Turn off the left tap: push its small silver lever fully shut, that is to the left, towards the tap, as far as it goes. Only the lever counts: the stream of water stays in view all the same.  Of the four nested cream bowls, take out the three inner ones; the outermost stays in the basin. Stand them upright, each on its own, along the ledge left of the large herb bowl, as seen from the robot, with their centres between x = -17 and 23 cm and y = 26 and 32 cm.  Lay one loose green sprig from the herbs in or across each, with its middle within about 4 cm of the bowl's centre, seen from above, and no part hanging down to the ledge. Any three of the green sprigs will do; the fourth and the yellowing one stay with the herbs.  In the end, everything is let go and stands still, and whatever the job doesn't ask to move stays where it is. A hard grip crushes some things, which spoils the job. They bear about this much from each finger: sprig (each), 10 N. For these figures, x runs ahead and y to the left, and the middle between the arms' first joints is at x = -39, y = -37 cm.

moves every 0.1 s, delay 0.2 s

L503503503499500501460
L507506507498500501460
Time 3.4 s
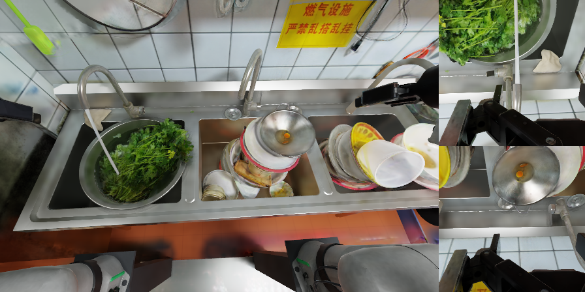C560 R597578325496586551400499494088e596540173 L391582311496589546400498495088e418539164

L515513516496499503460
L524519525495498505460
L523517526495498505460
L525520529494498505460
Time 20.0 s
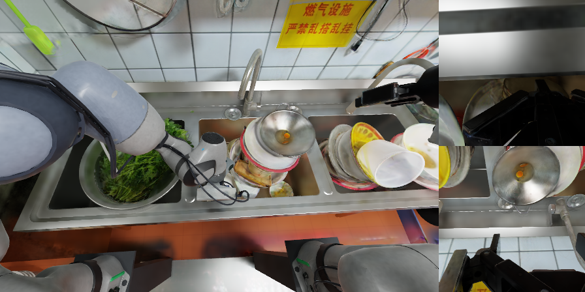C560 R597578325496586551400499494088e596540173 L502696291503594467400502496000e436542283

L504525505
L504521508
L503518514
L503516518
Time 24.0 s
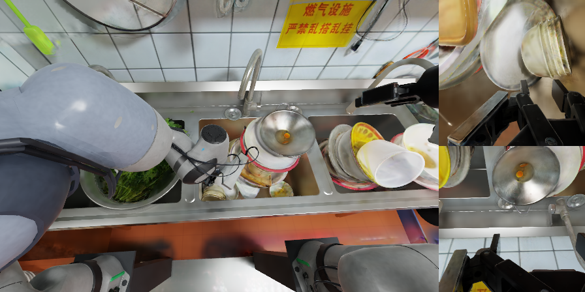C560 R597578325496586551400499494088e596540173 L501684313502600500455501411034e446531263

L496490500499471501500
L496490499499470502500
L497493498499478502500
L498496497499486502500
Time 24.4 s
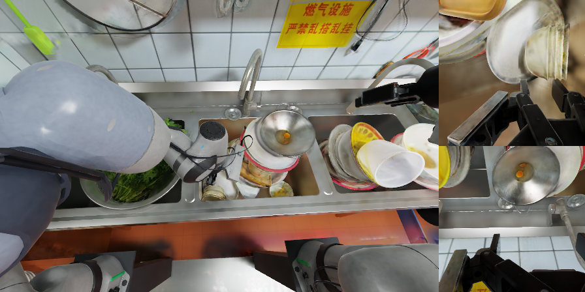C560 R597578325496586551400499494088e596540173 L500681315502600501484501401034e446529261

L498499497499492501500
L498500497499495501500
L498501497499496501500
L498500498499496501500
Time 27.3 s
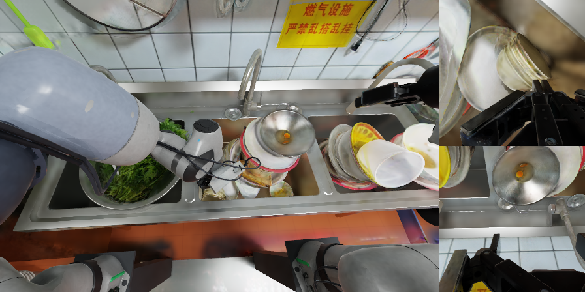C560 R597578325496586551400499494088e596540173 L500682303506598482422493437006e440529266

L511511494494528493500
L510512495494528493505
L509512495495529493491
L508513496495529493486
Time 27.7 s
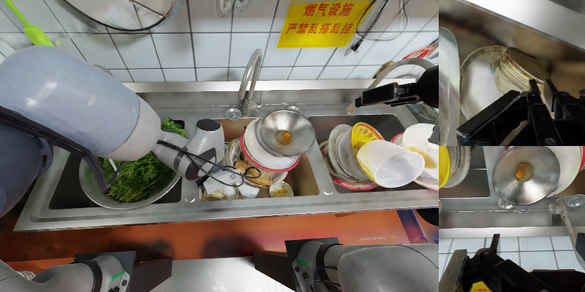C560 R597578325496586551400499494088e596540173 L500683300505597474409494460017e439531269

L508519495496525494500
L508526493496521494500
L509538491498515495500
L509547488498510496500
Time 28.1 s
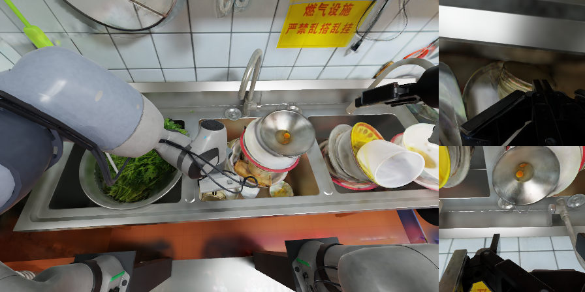C560 R597578325496586551400499494088e596540173 L501686296502595468401497486006e439534273

L510542492500506497495
L511541495500504497514
L511538499501504497500
L507535503502503498505
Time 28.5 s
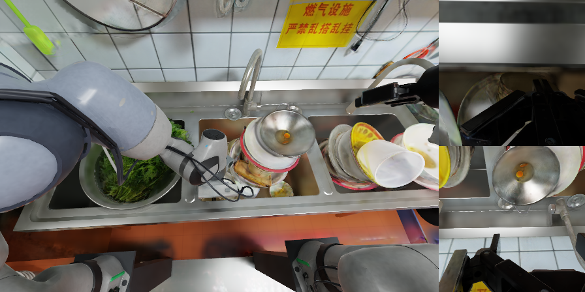C560 R597578325496586551400499494088e596540173 L501695292501594466400498492001e442539277

L505533505502503498492
L504527508502503498487
L505521511502503498500
L505516517502503498500
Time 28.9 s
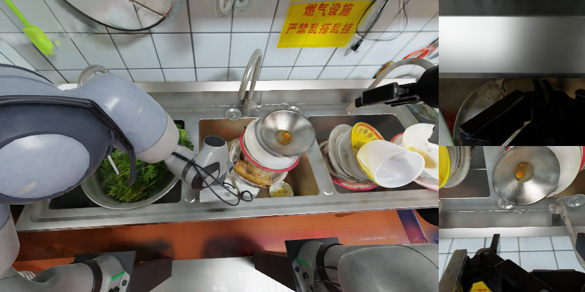C560 R597578325496586551400499494088e596540173 L502702291501594465400498492007e444543280

L505513522502503498500
L505511525502504498500
L504511526501504498500
L503511525501504499500
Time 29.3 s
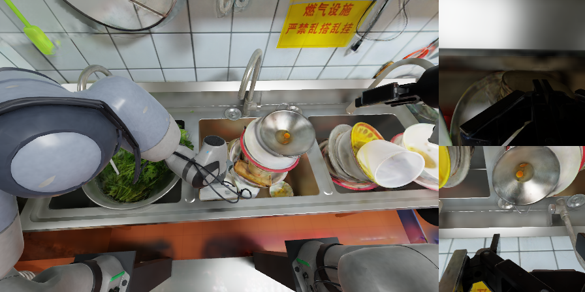C560 R597578325496586551400499494088e596540173 L502704294502594466400499491006e445546282

L502512524501504499500
L502513523500504499500
L502513523500504498500
L502514522500504498500
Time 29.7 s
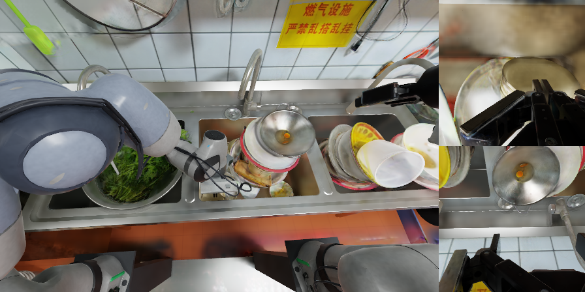C560 R597578325496586551400499494088e596540173 L502704300501594467400499491006e445547283

L501515522500503498500
L501515520500503498500
L500515519500503498500
L501514515500504498500
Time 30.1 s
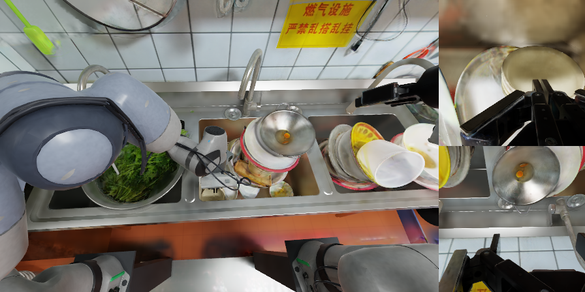C560 R597578325496586551400499494088e596540173 L502705305502594467400499492006e445549284

L501513514500504499500
L501513513500504499500
L501513512501503499500
L500513513501503499500
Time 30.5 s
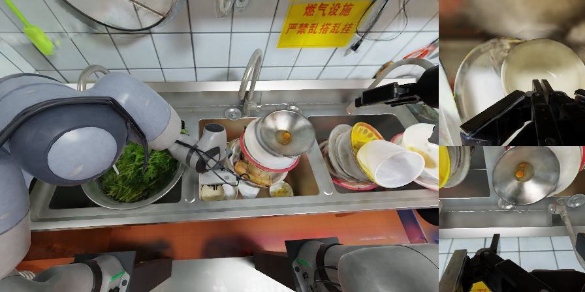C560 R597578325496586551400499494088e596540173 L502706308502594466400499492006e444551286

L500514513501504499500
L500513512500504499500
L501513509500504499500
L501512507500504499500
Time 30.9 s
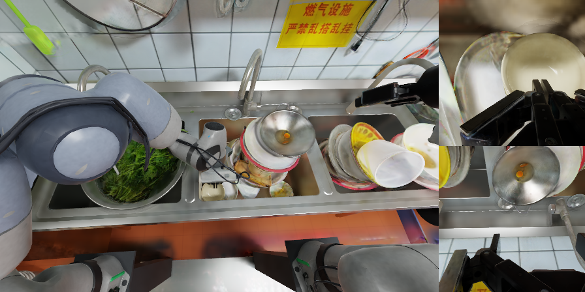C560 R597578325496586551400499494088e596540173 L502706311502594467400499492006e444552286

L500512506500503498500
L500511505501503499500
L500511505501503499500
L501510505500503498500
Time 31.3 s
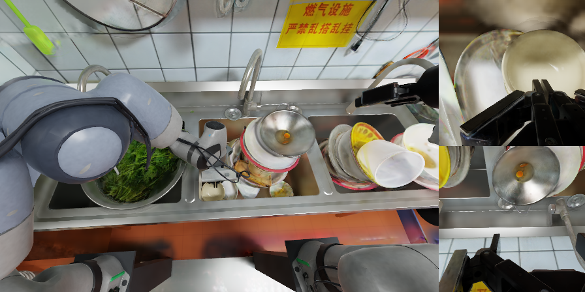C560 R597578325496586551400499494088e596540173 L502707311502594467400499492006e445553287

L502507503
L503504502
L503501500
L504498499
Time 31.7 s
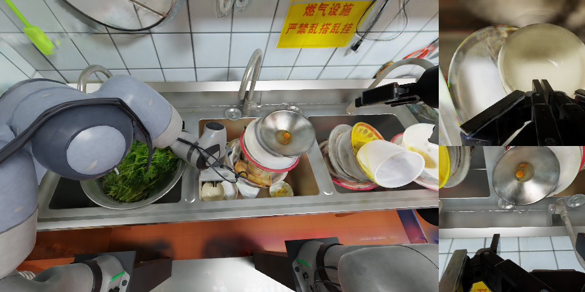C560 R597578325496586551400499494088e596540173 L501710313501594466400499495006e444555289

L503497499
L501497499
L499498499
L498498499
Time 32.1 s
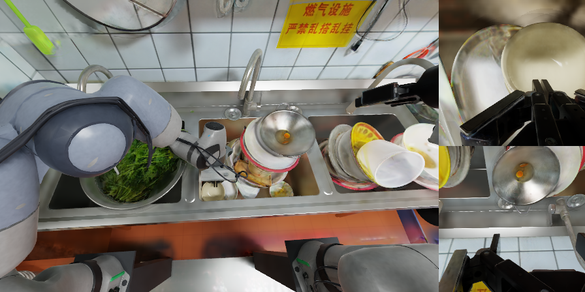C560 R597578325496586551400499494088e596540173 L502710313502594466400501495006e444556289

L498498499
L498498499
L498498499
L498498499
L498498499
L498498499
L498498499
L498498499
L498498499
L498499500
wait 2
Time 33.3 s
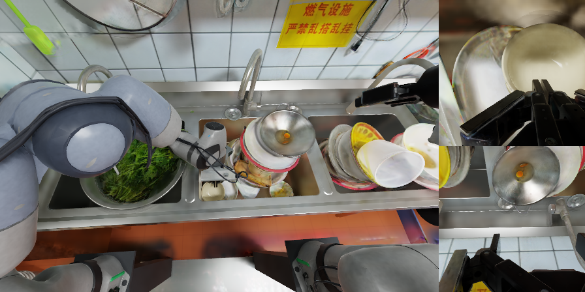C560 R597578325496586551400499494088e596540173 L502709312502594466400501495006e444555289

hold
hold
hold
hold
hold
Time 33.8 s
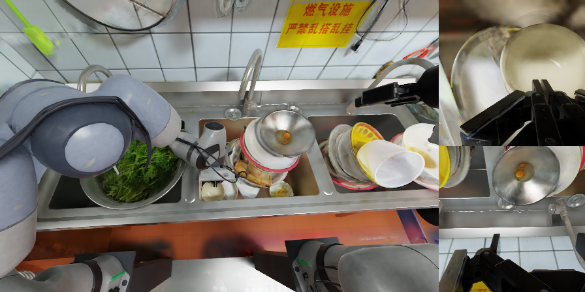C560 R597578325496586551400499494088e596540173 L502709312502594467400501495006e443555289

hold
L501491496500499500506
L502481493500499500506
L502473493507498501505
L503466493513496502500
L502464492519494503492
L499463492523494504492
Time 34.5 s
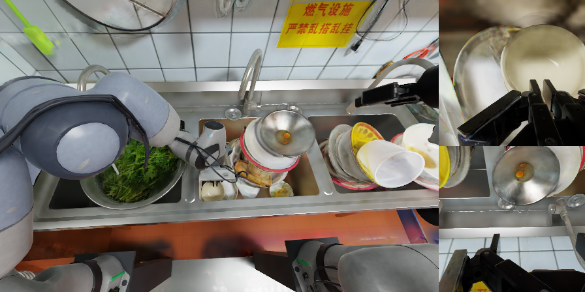C560 R597578325496586551400499494088e596540173 L502706313503595469400501494012e444552287

L497466494523493505493
L496469495521491505500
L496475497514485504500
L496481500507480503500
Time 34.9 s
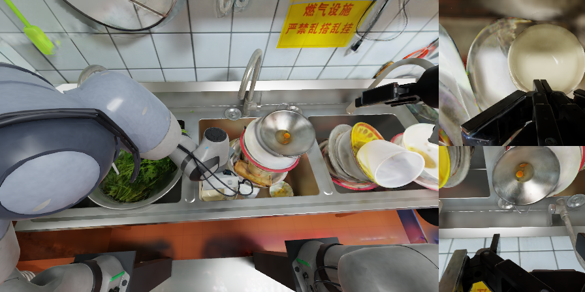C560 R597578325496586551400499494088e596540173 L503697312502600490401501486004e447541275

L495486502503477501496
L495490505501475501514
L496492504500474500500
L498492502500473500500
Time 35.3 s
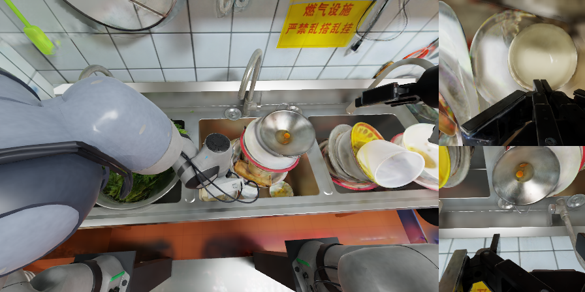C560 R597578325496586551400499494088e596540173 L502691311500600500406500465001e450535266

L500492500499473500491
L501491499499473501487
L501490498499473501488
L500490498499472501500
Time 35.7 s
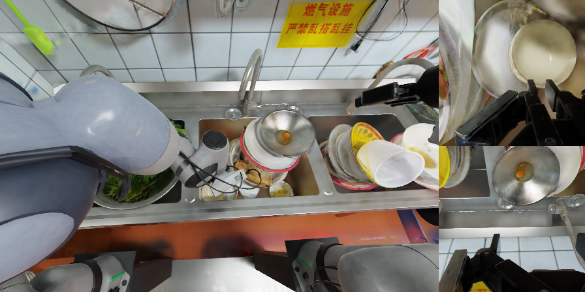C560 R597578325496586551400499494088e596540173 L501690313501600500419501441006e450534264

L500489498499472501500
L499489498499473501500
L499489498498473501494
L499489497498473501514
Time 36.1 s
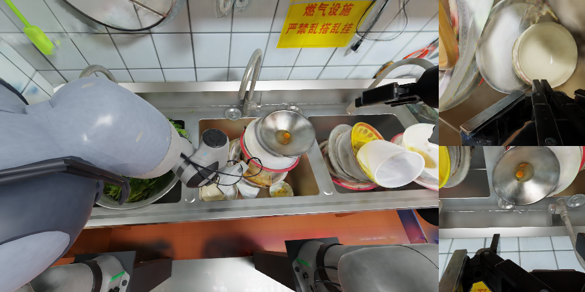C560 R597578325496586551400499494088e596540173 L501688314501600501439501421006e451533262

L499489497498473500500
L500489497498473500505
L500489497498473500492
L500490497498473501486
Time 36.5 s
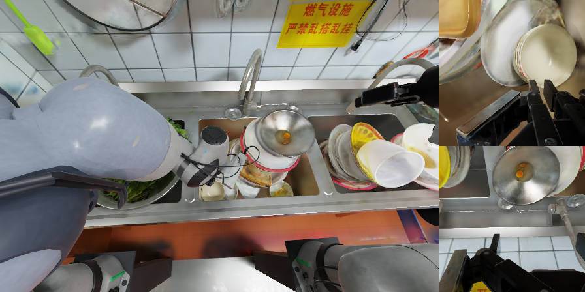C560 R597578325496586551400499494088e596540173 L500685314501600501463502407020e451531259

L500489497498474501500
L501489497498475501500
L502489497498483500500
L502489497498490500494
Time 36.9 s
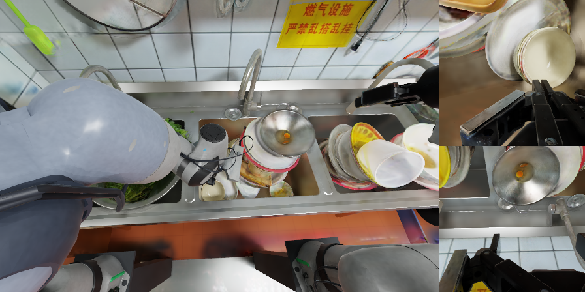C560 R597578325496586551400499494088e596540173 L500683315500600501488501401006e451530257

L501489497498495500514
L501489497498497500500
L502491496498498500507
L502493495498499500494
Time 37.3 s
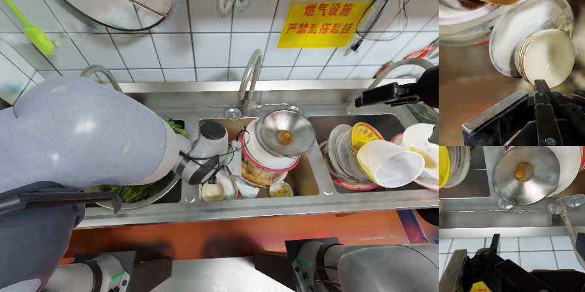C560 R597578325496586551400499494088e596540173 L499681315500600501496501400014e451529256

L503495495498499500488
L503496495
L503497495
L503497495
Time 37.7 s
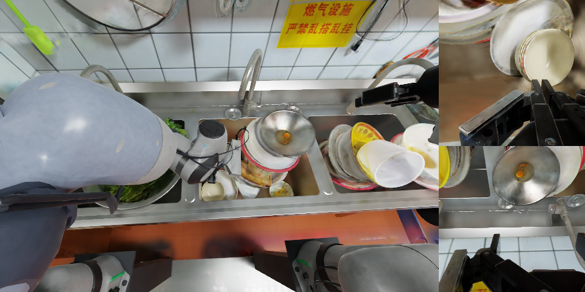C560 R597578325496586551400499494088e596540173 L499680315501600501496501400008e450529256

L503497496
L503497498
L502498500
L501499502
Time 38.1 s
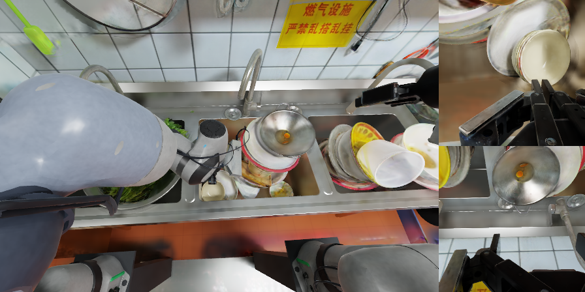C560 R597578325496586551400499494088e596540173 L500680314500600500497500400008e450528255

L500500502
L500501502
L501501502
L501501502
L501501502
L501501501
hold
L500502501
L500502501
L500502501
L500502501
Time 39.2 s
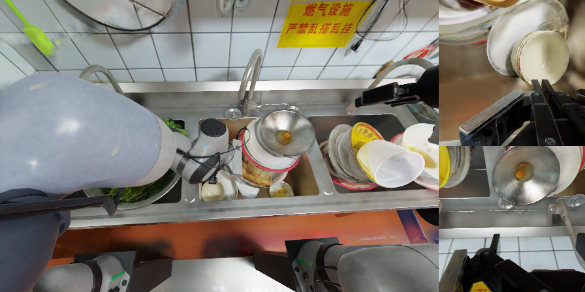C560 R597578325496586551400499494088e596540173 L500679314501600500497500400008e450528255

L500502501
L500502501
L500502501
L500502501
L500506502500500501530
L500511503499500501530
L500523506497499502529
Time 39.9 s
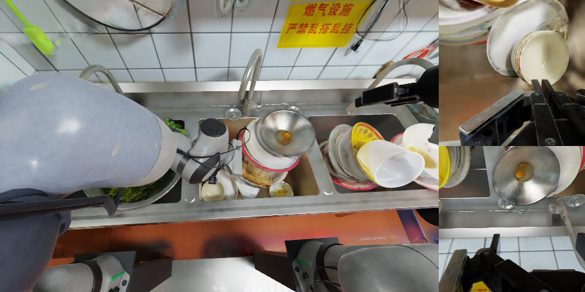C560 R597578325496586551400499494088e596540173 L500679314500600500497500400009e450529255

L500535508496498502516
L500545511495497502500
L502552512494497502500
L503543510495497502500
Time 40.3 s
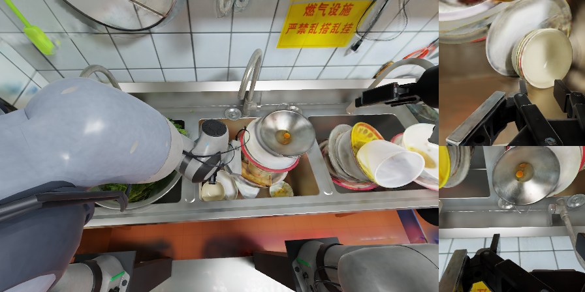C560 R597578325496586551400499494088e596540173 L499686316498600497499497400038e454533259

L505540508496498501500
L506534506497498501500
L506529503497498500500
L505525501
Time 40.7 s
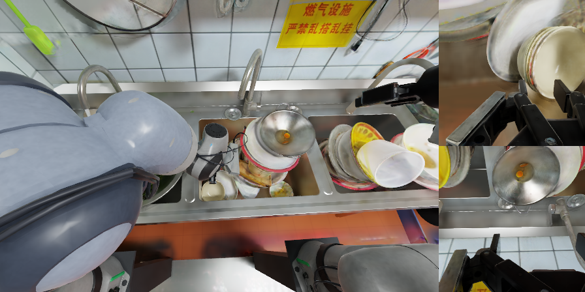C560 R597578325496586551400499494088e596540173 L498698318496600493501493400038e459541265

L504521499
L503517498
L503514498
L504511499
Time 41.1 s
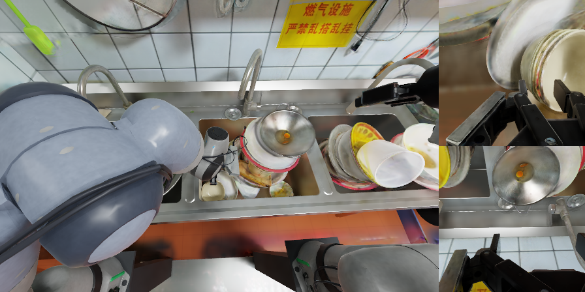C560 R597578325496586551400499494088e596540173 L498705319495599490503490400038e462547269

L504510499
L504510499
L504510499
L504509499
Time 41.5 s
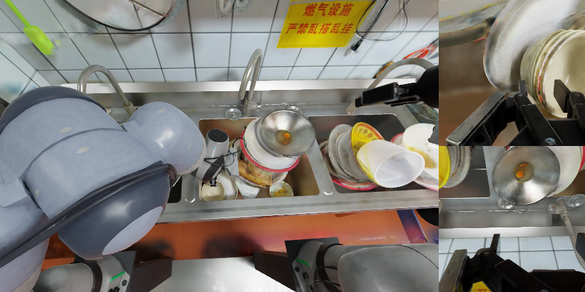C560 R597578325496586551400499494088e596540173 L498709318495599489503490401038e463550270

L504506500
L504504500
L504502500
L504501500
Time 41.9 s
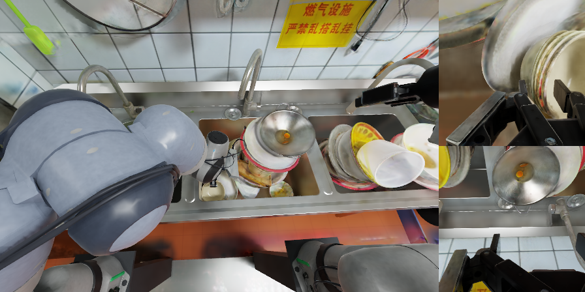C560 R597578325496586551400499494088e596540173 L498711318495599489503490401038e464551271

L503501500501500498462
L502501499501500499462
L500501499500500499463
L499500499500500500480
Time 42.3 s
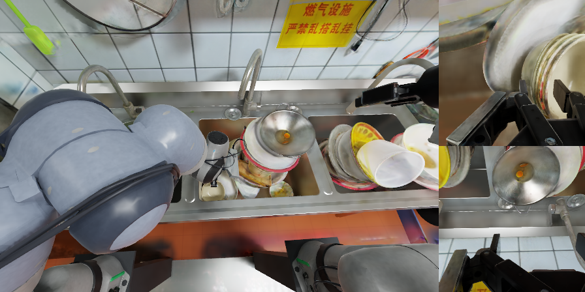C560 R597578325496586551400499494088e596540173 L499711318496599490503490401029e464551271

L499499499500500500484
L499498499500500500484
L499498499500500500484
L499498499
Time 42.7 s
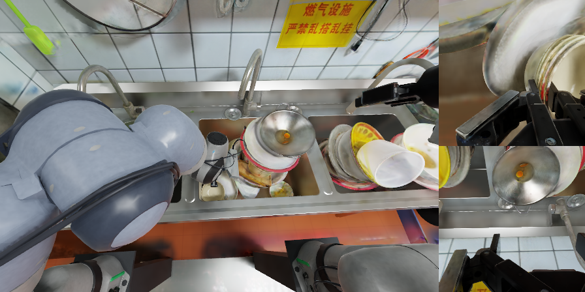C560 R597578325496586551400499494088e596540173 L499712318497599491503491400015e463552272

L499498499
L499498499
L499498499
L499498499
L499498499
L499498499
L499498499
L499498499
L499498499
L499498499
L499498499
L499498499
L499498499
L499498499
L499498499
L499498500500500501515
L499499500500500501515
L499499500500500501515
L499500500500500501507
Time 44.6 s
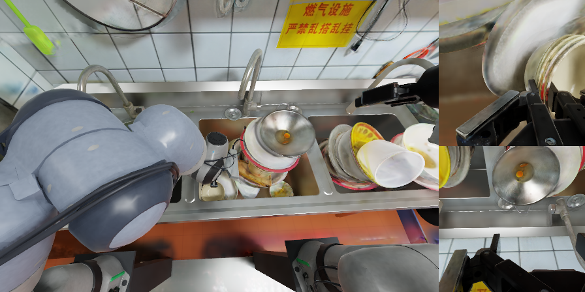C560 R597578325496586551400499494088e596540173 L499711318497599491503491400023e463551271

hold
L500503502
L500504502
L501504502
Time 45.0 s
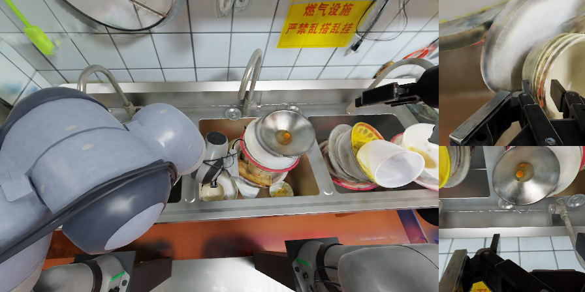C560 R597578325496586551400499494088e596540173 L499710318497599490503490401030e463550271

L502504502
L502504502
L502504502
L502504502
L502504502
L502502502
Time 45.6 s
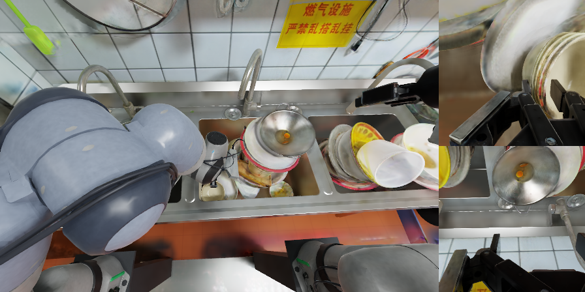C560 R597578325496586551400499494088e596540173 L499710318496599490503490401030e463551271

L501499502
L501498502
L500498501
L500498501
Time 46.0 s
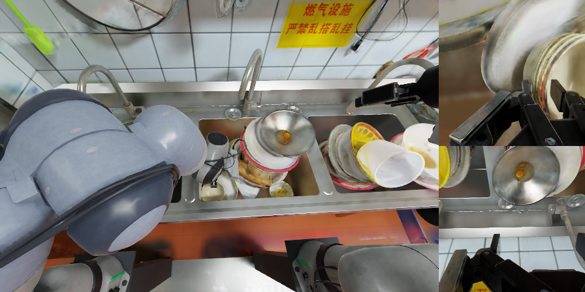C560 R597578325496586551400499494088e596540173 L499711318496599491502491400030e464551271

hold
L500498500500500500470
L500498500500500500470
L500498500500500500471
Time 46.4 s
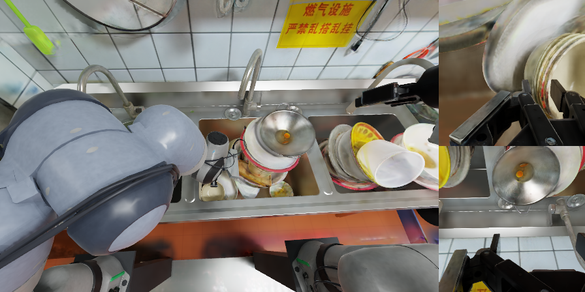C560 R597578325496586551400499494088e596540173 L499711318496599491502491400030e464551271

L500498500500500500488
L500499500500500500490
L500498500500500500491
L500498500500500500491
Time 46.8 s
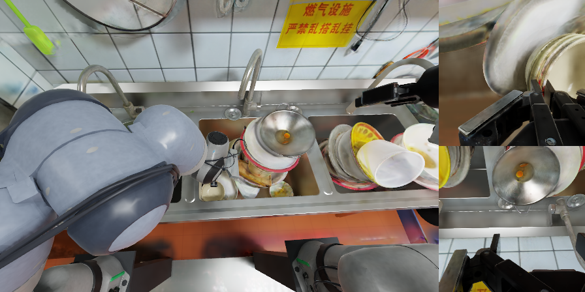C560 R597578325496586551400499494088e596540173 L499711318496599491502491400010e464551271

hold
hold
hold
hold
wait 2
